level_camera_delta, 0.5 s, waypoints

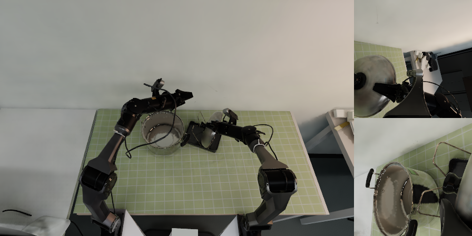R 165 884 504, -63 58 52, 67 74 0, 13. L 36 661 505, 87 28 42, 40 -89 -23, 64. Camera 1064, 0 85 53, 100 0 0

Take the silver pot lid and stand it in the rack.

R499506500501500500487 L500500500500500500501
